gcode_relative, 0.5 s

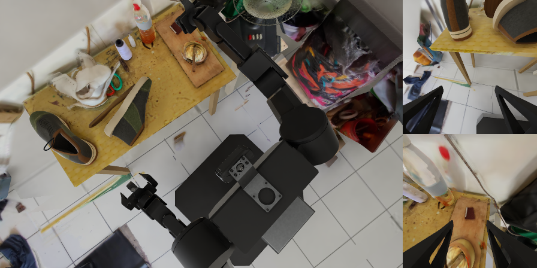R 729 -321 157, 74 2 -67, 3 -100 0, 64. L 423 289 21, 83 12 -54, 5 -99 -14, 99. Base. Camera 242 76 1106, 11 -12 -99, -72 -70 0

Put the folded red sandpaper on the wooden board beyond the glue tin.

T1 G91 G1 X-0.5 Y-0.8 Z1.4 A0.0 B-0.2 C0.0 S64.5
